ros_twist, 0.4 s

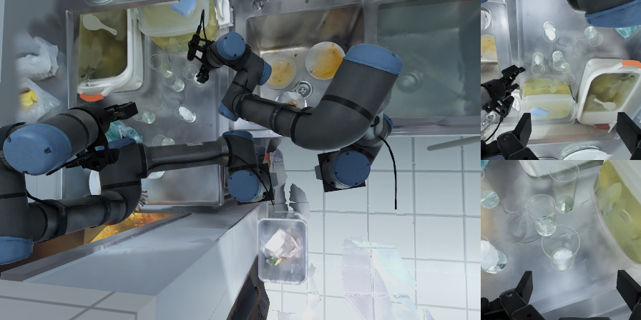R 490 278 565, 25 56 -79, 90 -44 -2, 88. L 253 413 955, 45 12 -88, 0 99 14, 88. Camera 13 -7 1575, 8 19 -98, -16 -97 -20

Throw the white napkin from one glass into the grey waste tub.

right_twist: {linear: {x: -0.006, y: 0.035, z: -0.050}, angular: {x: 0.04, y: -0.05, z: 0.18}}
right_gripper: {position: 0.088}
left_twist: {linear: {x: 0.000, y: 0.000, z: 0.000}, angular: {x: 0.00, y: 0.00, z: 0.00}}
left_gripper: {position: 0.088}
